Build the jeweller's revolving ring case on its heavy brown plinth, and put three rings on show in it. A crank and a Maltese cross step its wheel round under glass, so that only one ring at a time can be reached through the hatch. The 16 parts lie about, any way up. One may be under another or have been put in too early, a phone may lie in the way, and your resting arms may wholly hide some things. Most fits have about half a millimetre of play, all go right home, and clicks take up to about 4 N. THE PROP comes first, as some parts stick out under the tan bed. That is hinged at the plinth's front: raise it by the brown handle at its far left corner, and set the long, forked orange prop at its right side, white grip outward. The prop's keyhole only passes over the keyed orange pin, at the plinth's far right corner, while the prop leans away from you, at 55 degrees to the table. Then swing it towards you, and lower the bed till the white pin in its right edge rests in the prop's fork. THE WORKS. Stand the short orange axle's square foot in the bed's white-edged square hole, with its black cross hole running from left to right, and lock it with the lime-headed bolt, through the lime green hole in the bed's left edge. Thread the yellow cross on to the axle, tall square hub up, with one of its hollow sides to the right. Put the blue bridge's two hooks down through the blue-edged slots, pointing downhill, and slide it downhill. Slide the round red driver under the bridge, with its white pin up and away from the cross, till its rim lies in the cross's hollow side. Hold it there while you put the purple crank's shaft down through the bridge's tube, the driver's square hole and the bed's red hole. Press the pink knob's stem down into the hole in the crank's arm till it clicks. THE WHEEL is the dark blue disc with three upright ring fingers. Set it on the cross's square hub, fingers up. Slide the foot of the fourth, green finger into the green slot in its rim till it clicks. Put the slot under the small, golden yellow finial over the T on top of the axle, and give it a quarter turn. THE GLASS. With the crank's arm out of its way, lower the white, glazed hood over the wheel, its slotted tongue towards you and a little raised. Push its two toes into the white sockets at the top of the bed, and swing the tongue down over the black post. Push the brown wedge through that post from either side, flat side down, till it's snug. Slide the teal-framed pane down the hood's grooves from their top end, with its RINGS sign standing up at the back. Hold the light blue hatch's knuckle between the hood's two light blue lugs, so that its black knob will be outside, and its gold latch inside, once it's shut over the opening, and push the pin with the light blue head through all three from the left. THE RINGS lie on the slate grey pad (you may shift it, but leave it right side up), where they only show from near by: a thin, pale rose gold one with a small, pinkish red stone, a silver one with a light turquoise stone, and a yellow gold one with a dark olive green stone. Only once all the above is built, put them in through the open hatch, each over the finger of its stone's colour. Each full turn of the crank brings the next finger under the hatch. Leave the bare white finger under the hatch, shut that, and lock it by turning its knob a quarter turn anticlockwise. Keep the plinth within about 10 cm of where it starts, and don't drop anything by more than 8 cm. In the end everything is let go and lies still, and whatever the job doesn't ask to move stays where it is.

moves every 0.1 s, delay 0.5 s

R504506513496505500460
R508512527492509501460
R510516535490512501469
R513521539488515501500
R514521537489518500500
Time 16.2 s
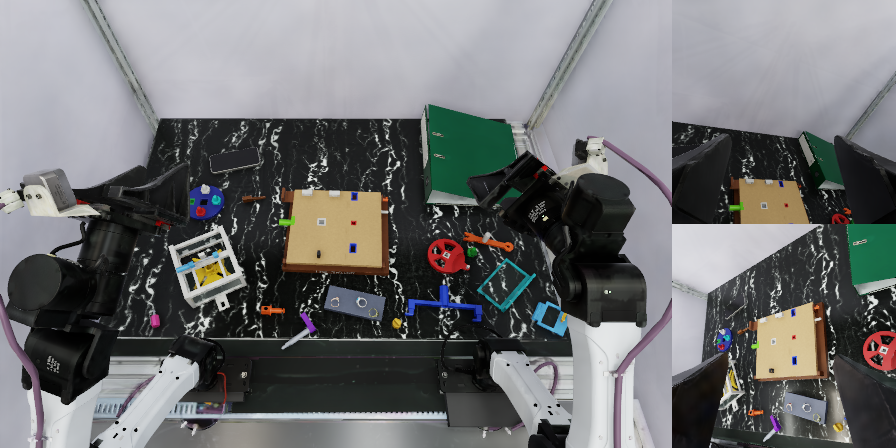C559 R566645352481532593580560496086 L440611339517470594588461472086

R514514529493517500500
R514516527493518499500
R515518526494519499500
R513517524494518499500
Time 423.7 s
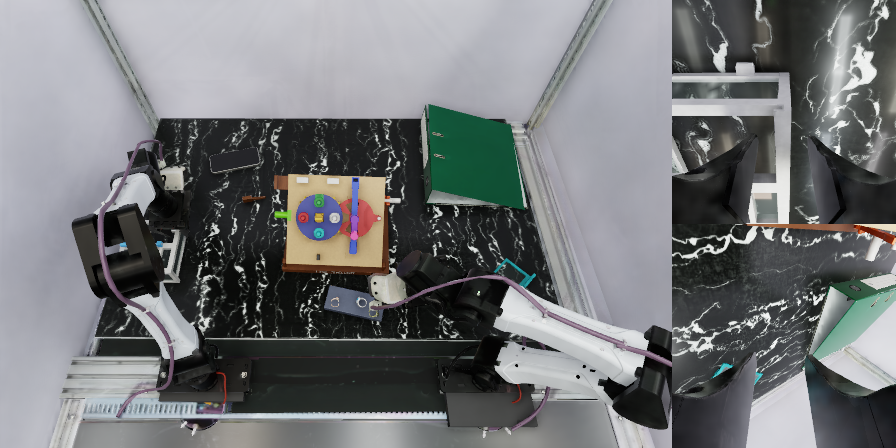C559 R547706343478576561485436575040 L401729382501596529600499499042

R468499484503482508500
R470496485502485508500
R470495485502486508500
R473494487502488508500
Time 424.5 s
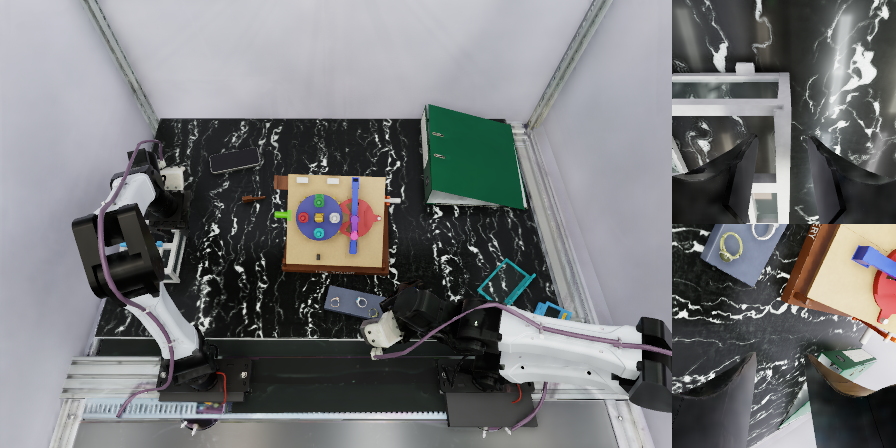C559 R535716333455575549462434565040 L401729382501596529600499499042

R483491496503494506500
R483490496504494506500
R483490495504493506500
R483491495504494506500
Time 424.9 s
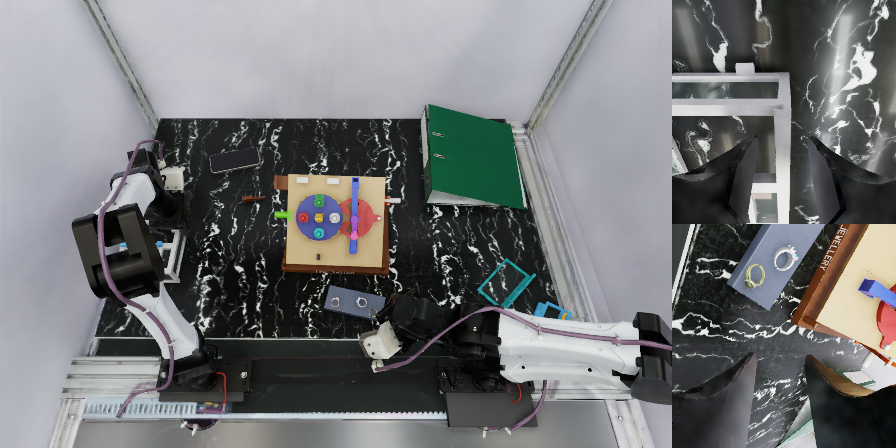C559 R532719328450576542457437565040 L401729382501596529600499499042

R484489498504495506500
R485488501505496506500
R486487503505497507500
R486486503505498507500
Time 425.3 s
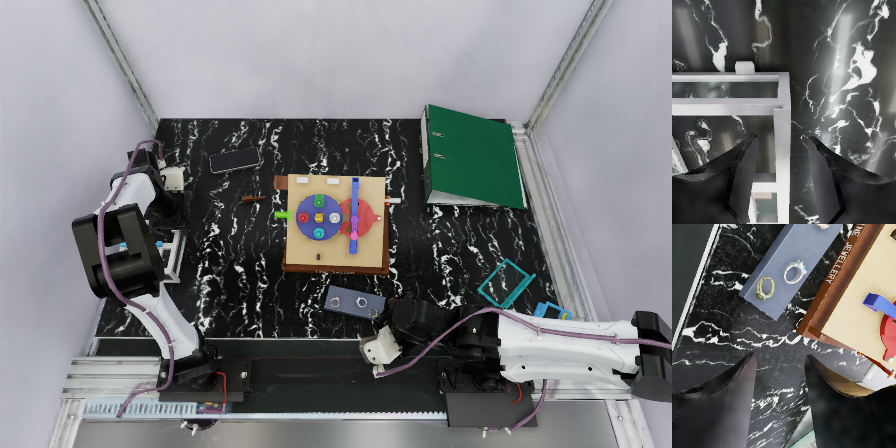C559 R531720326448577538455438564040 L402729382501596528600499499042

R487486503506498506500
R487486504506498506500
R488486505506499506500
R491488506505500505500
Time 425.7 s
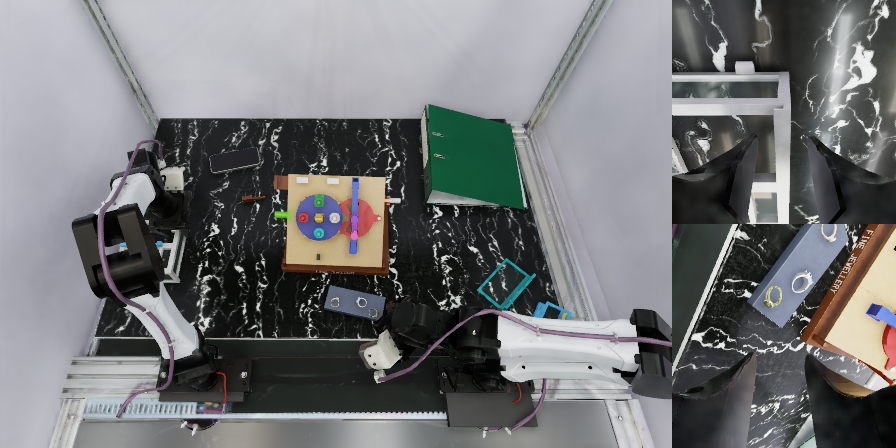C559 R530721324447577535453439564040 L402729382501596528600499499042

R495492504504500503500
R497495503
R499497501
hold
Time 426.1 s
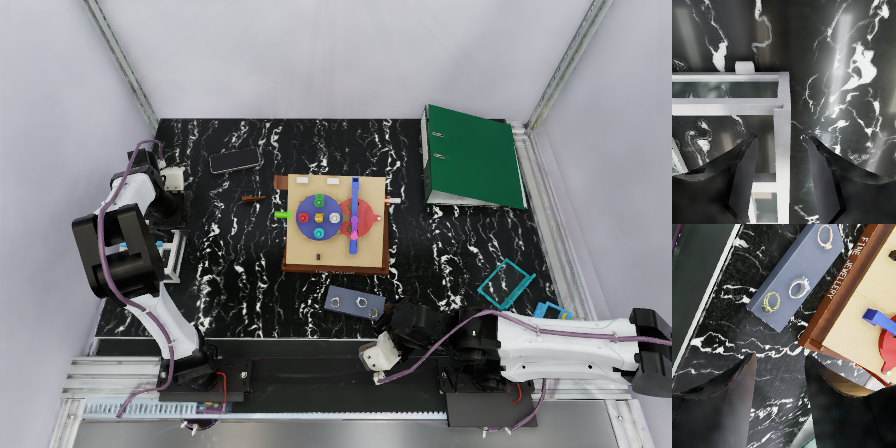C559 R529720324445576534453438563040 L402729382501596528600499499042

hold
hold
hold
L500499500500500500460
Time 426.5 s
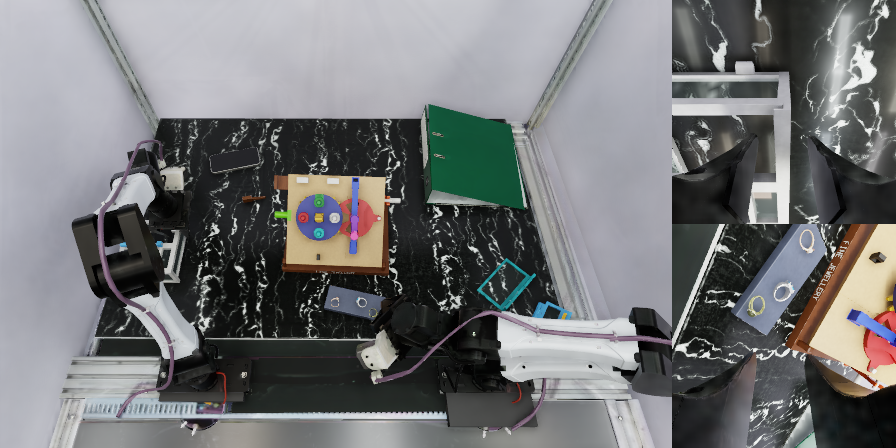C559 R527718325442573537455434560040 L402729382501596528600499499042

L500499500500500500460
L500499500500500500468
L500500500500500500490
L500500500500500500490
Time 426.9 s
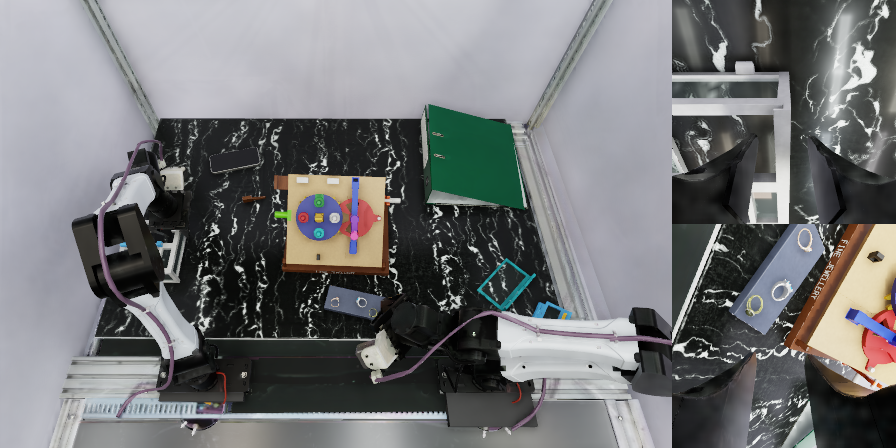C559 R527718325442573538455434560040 L402729382501596528600499499042

L500499500500500500490
L500495501501500500490
L501491502
L501477502
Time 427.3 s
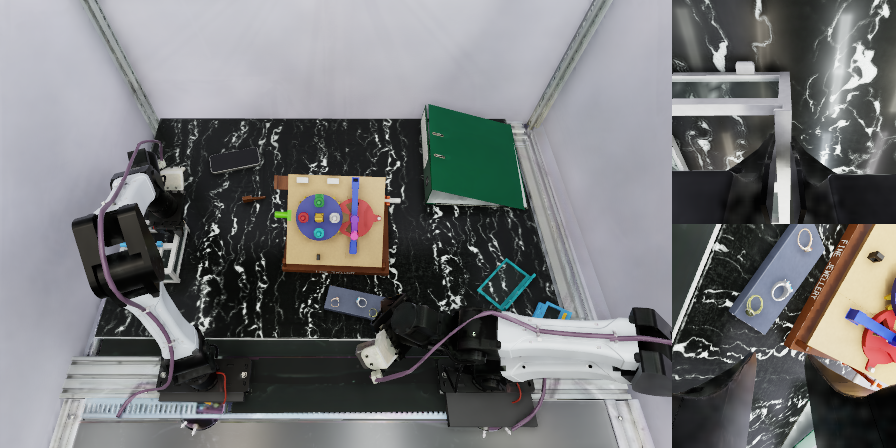C559 R527718325442573538455433560040 L401729382501596528600499499011

L501464502
L499464503
L498469507504500501490
L498477506505500501490
L498480506505500502490
L497480508506500502490
L496480509507500503490
L496481509507500503490
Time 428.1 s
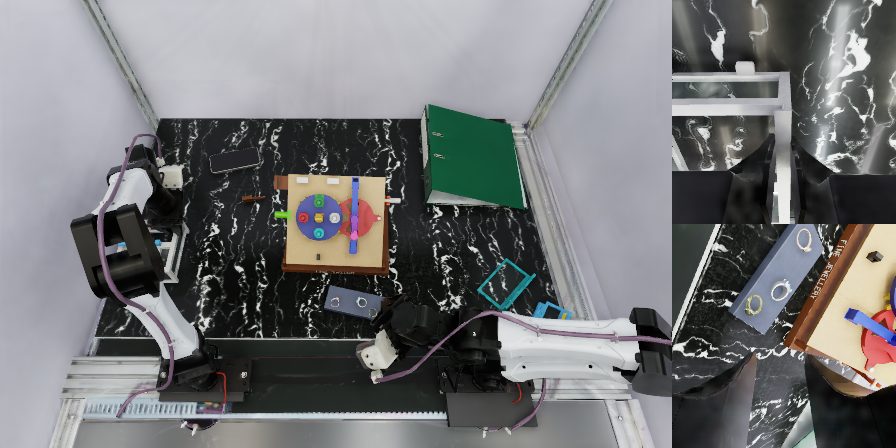C559 R527718325442573537455433560040 L402726381502597525600498499011

L496485508505500502490
L497492506503500501490
L498500503
L500505499
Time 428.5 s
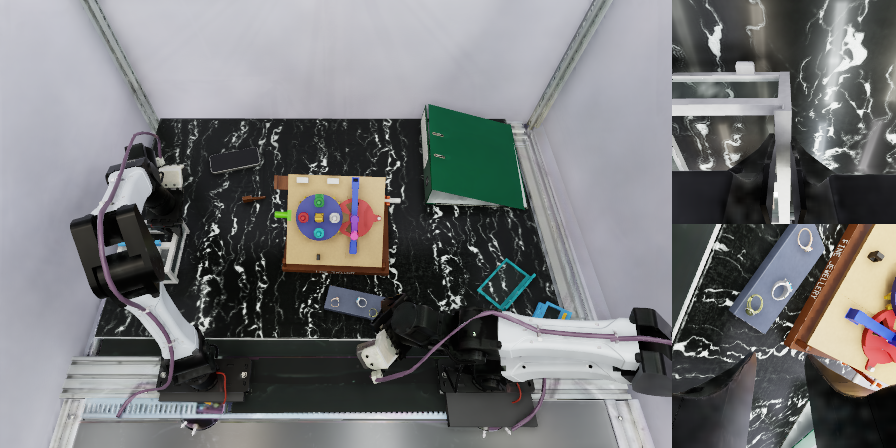C559 R527718325443573537455434560040 L402725380503597524600497498011

L501505498
L501505498
L501505498
L501505498
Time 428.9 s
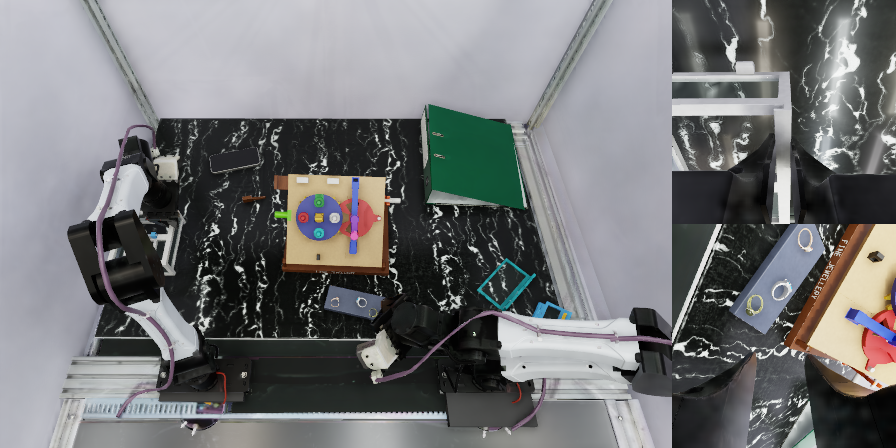C559 R527718325442573537455434560040 L402719383501595531600499498011

L500505498
L500505498
L500505498
L501505498
L510487507500501501490
L518469515502501502490
L530453522502501503490
L537442527504500505490
L542445521503498505490
L545454511501496505490
L542465503499495505490
L538471501499494505490
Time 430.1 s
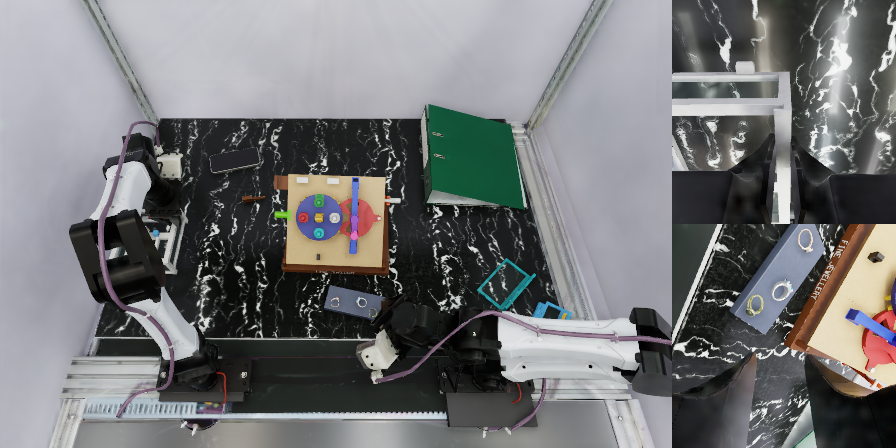C559 R527718325442573537455434560040 L405716385502595530600499496011

L533474501501494505490
L532476501502494505490
L532477501504495505490
L532477502504495505490
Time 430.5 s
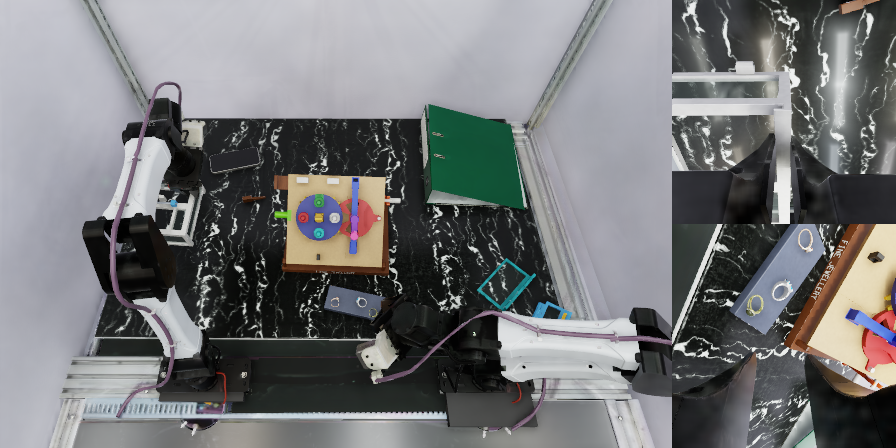C559 R527718325442573537455434560040 L420700393500593537600503491011

L535478501506495504490
L536479501506495504490
L534480499507495504490
L535481498507495503490
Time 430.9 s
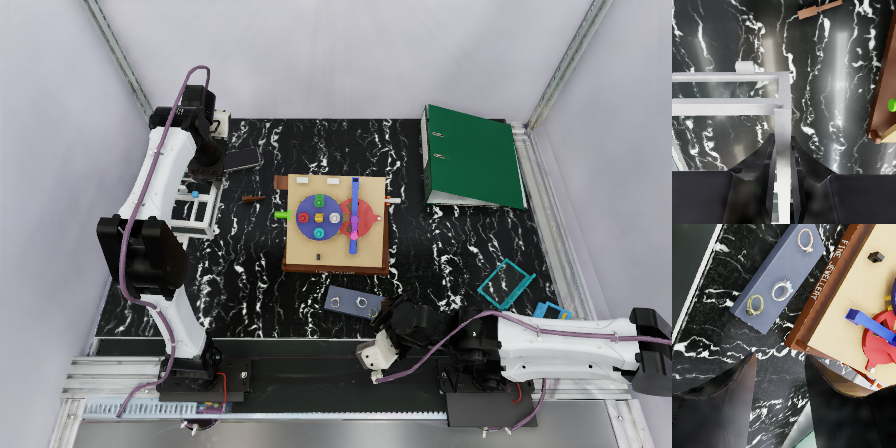C559 R527718325442573537455434560040 L434693394497593537599506491011

L535481498508494503490
L534482498509494502490
L536484497510495502490
L536485496510495501490
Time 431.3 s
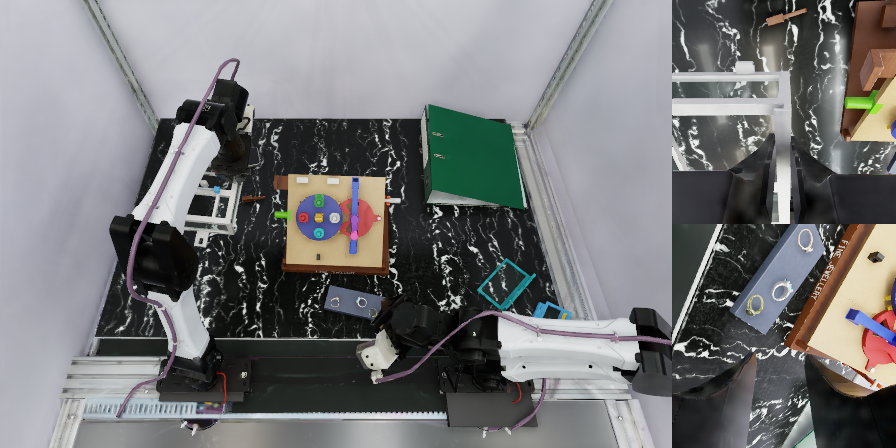C559 R527718325442573537455434560040 L447688393496591540599509491011

L535484497511495501490
L536483497512495500490
L536484496512495499490
L536486495512495499490
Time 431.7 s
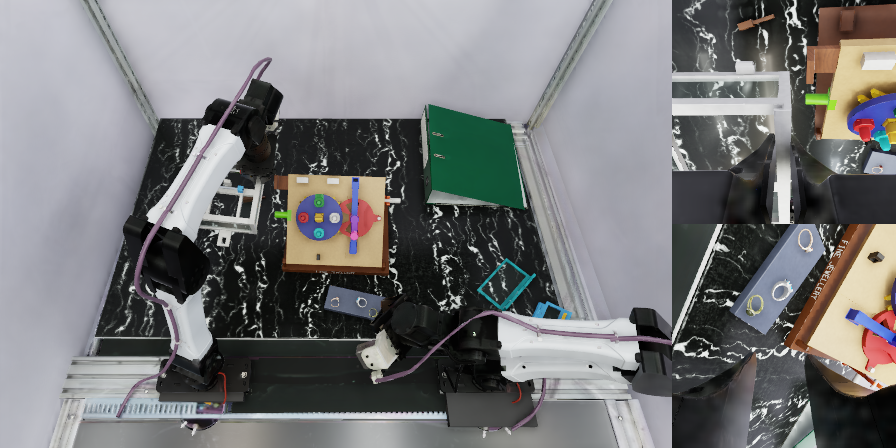C559 R527718325442573537455434560040 L461685391495589545599510490011

L537487495512495498490
L538487495513495497490
L538487496514495496490
L538488495515495494490
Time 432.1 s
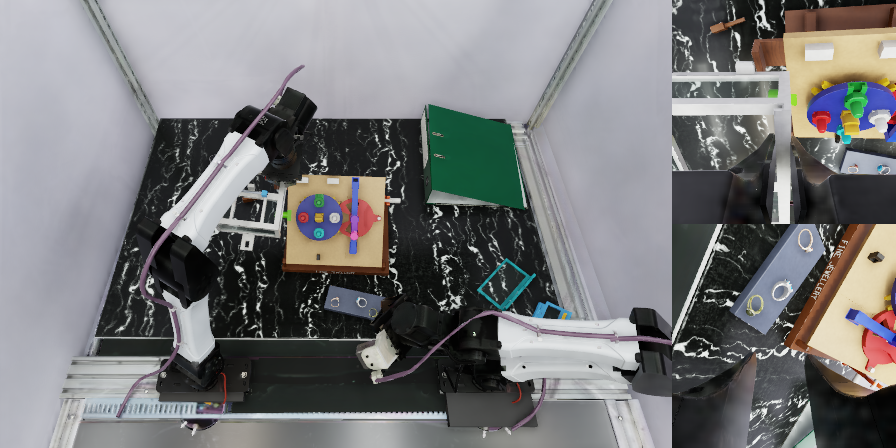C559 R527718325442573537455434560040 L475683387496587550599510490011

L538490494515495493490
L534493495514495494490
L528495495512495494490
L521494497512495494490
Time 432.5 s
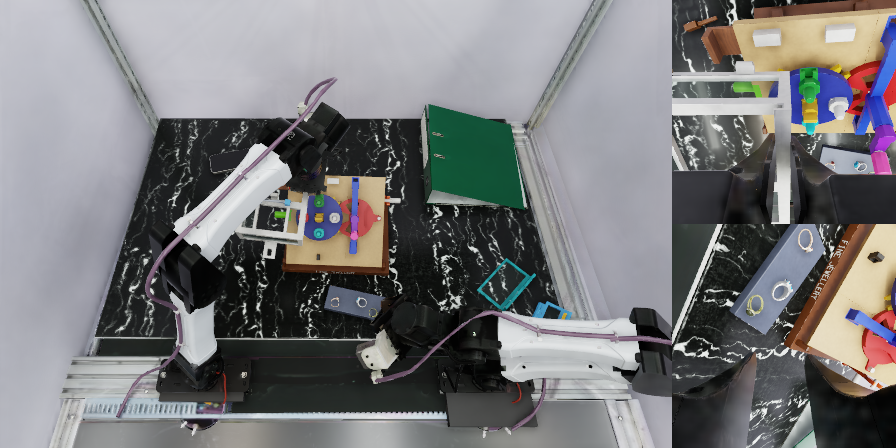C559 R527718325442573537455434560040 L487682381498584554599510489011

L516495500511495495490
L511494502510495495490
L509490503510495495490
L505488505510495495490
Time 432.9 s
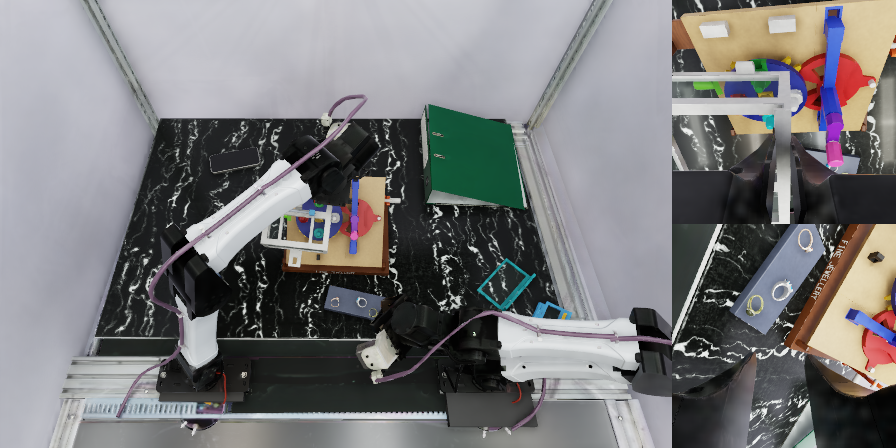C559 R527718325442573537455434560040 L500682376503579561599506488011

L501489508509495496490
L498490510508496496490
L497488512508496497490
L497489512508496497490
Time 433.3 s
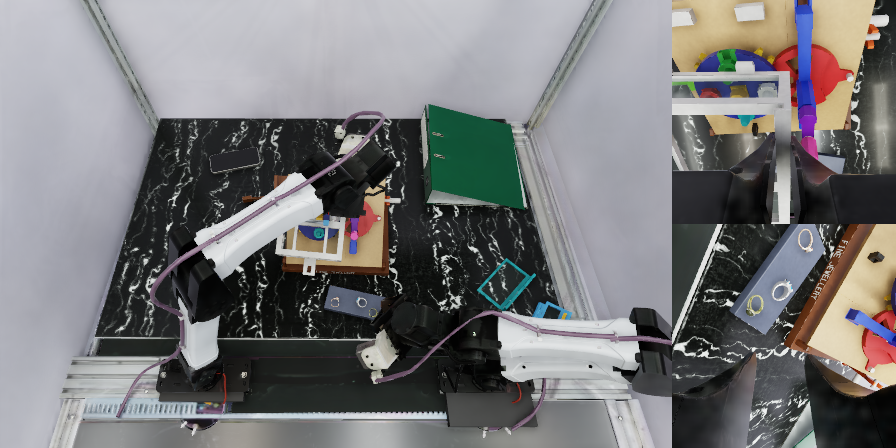C559 R527718325442573537455434560040 L507685372504577563599504488011

L496488513508496497490
L495489514508496497490
L494489512507496498490
L494488512507496498490
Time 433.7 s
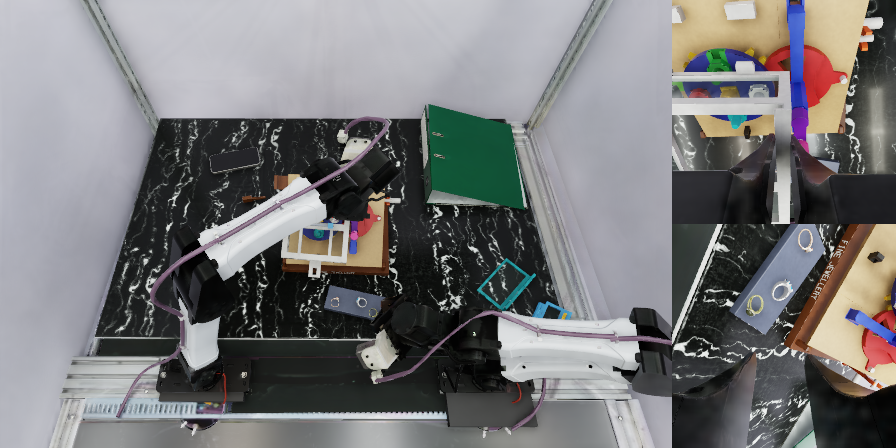C559 R527718325442573537455434560040 L508688372505576564599503489011

L494488512507496498490
L494488512507496498490
L494488512507496498490
L494488512507496498490
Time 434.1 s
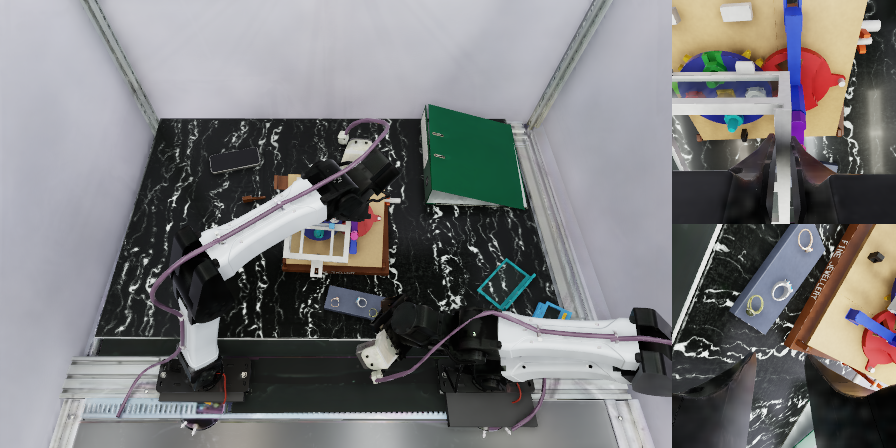C559 R527718325442573537455434560040 L509688373505576565599502489011

L494488512506496498490
L495489511506497499490
L496491506504498499490
L499494499
L501496495
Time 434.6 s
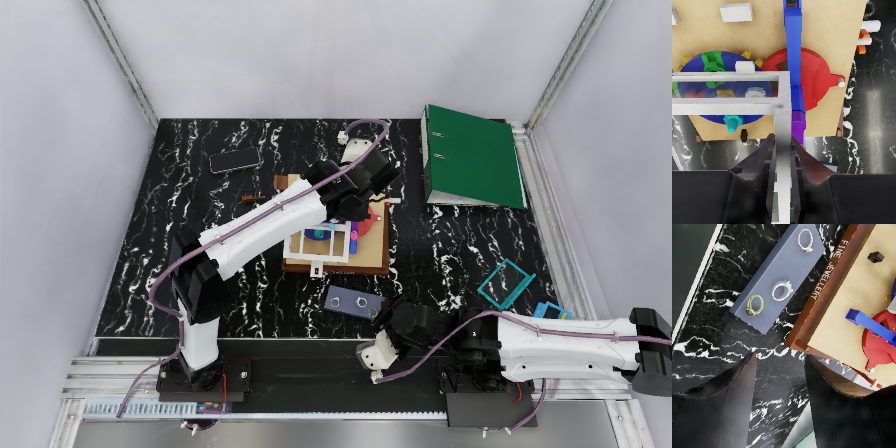C559 R527718325442573537455434560040 L509688373506575565599502490011

L501498494
L502500495
L502502496
L501503497
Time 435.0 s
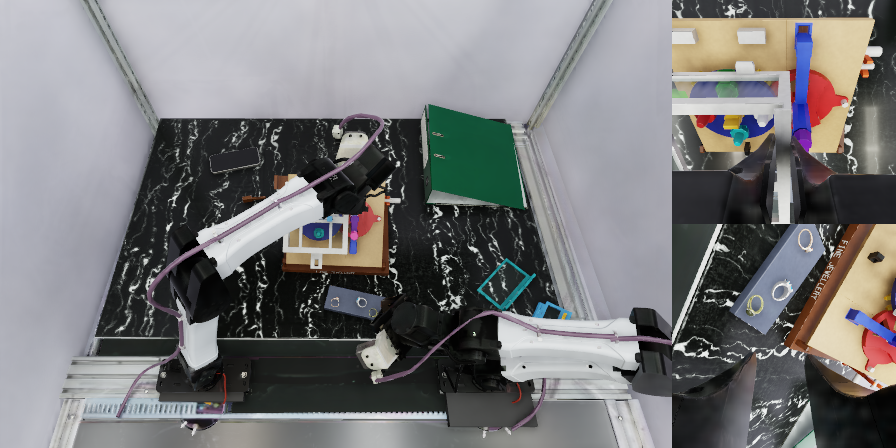C559 R527718325442573537455434560040 L507686377503571570600501494011

L501503497
L501503497
L501503497
L500502497
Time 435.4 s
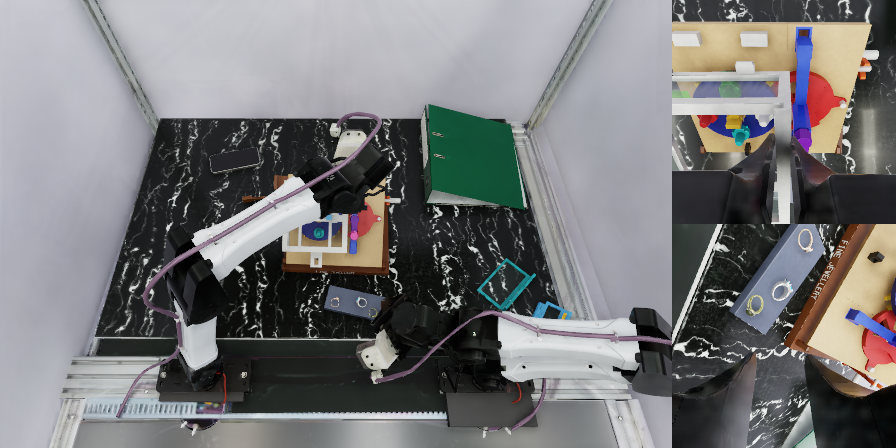C559 R527718325442573537455434560040 L507685377504570571600500494011

L500502498
L500502499
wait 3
L501502500
L501504500499501500490
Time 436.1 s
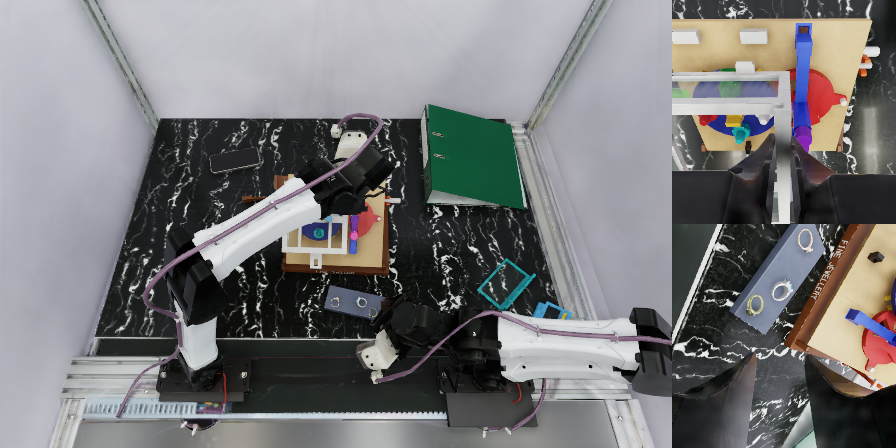C559 R527718325442573537455434560040 L507685376504571570600501494011

L501506501
L501507501
L502509503
L503508505
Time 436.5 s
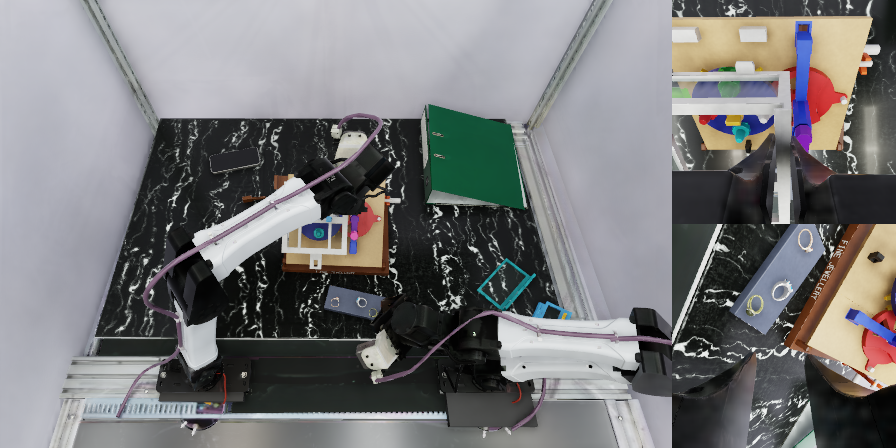C559 R527718325442573537455434560040 L507685376504571570600501494011

L503508507
L503509509
L503512511
L503514514
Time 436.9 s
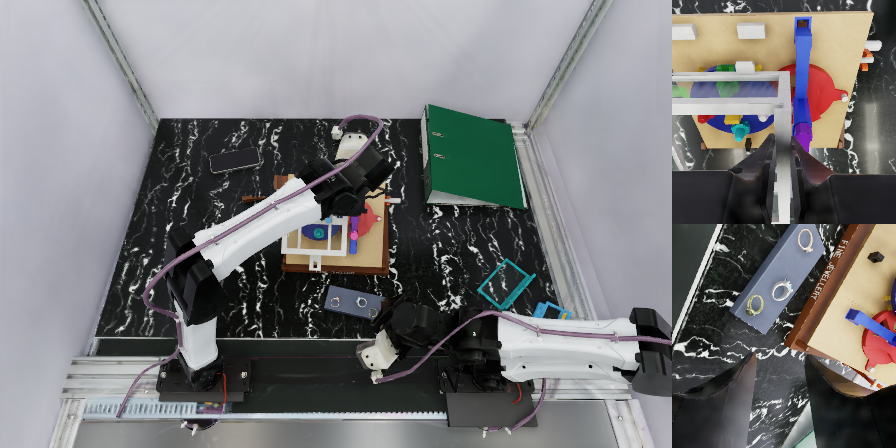C559 R527718325442573537455434560040 L507686376504572569600501493011

L502515516
L502516517
L502517516
L503518515
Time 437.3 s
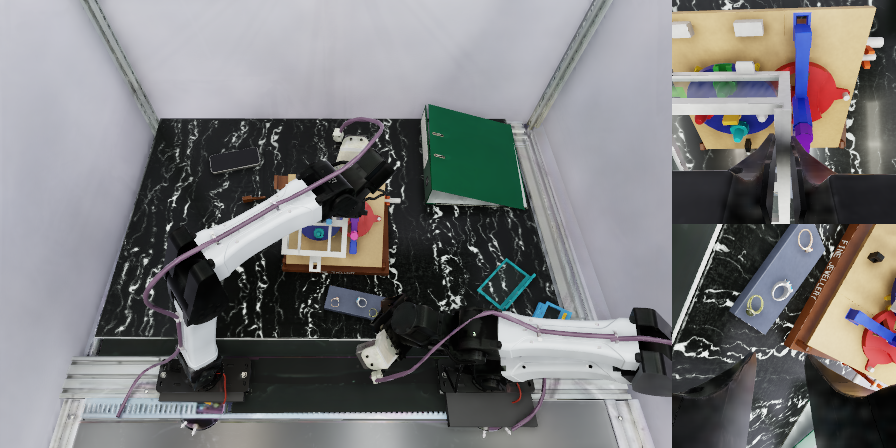C559 R527718325442573537455434560040 L507688376505573569600502492011

L503518514
L503518514
L502517514
L502516513
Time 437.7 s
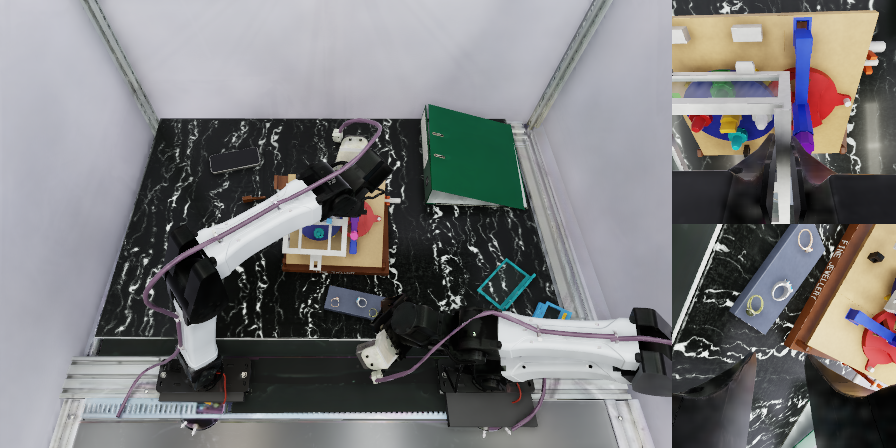C559 R527718325442573537455434560040 L507690378505572569600501492011

L502516513
L502515511
L502513510
L501512509
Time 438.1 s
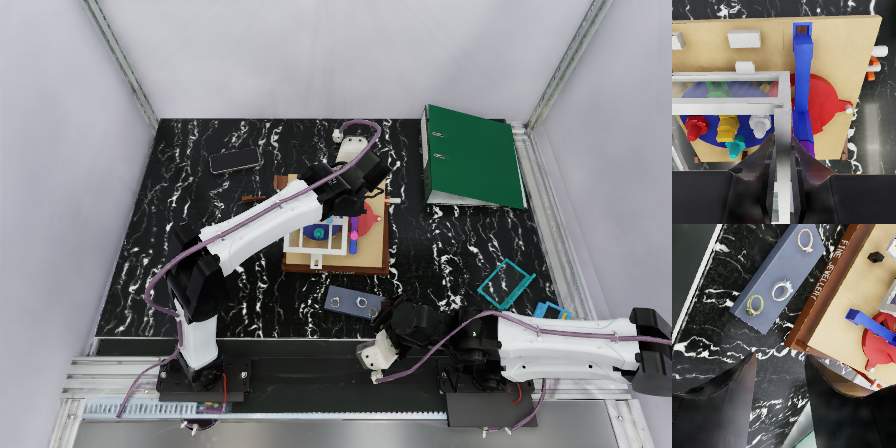C559 R527718325442573537455434560040 L507692379506572569600501491011

L501511508
L501511508
L500511508
L500510507
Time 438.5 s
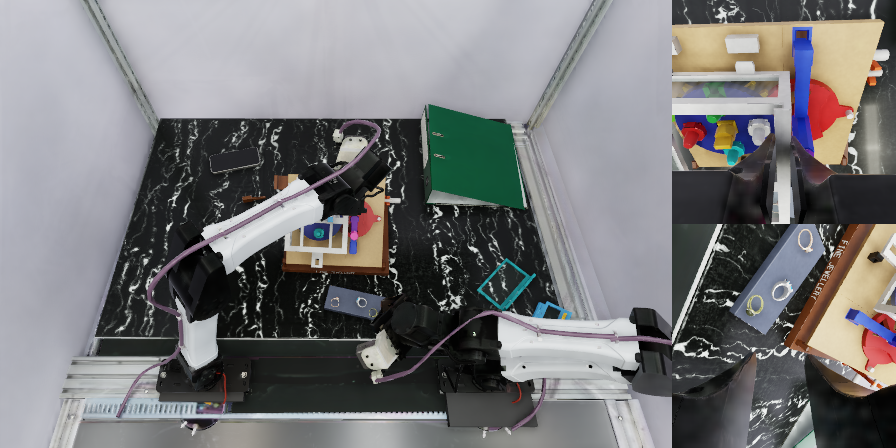C559 R527718325442573537455434560040 L508693381506572569600500491011

L500507505
L501502502
L501498500
L501498500
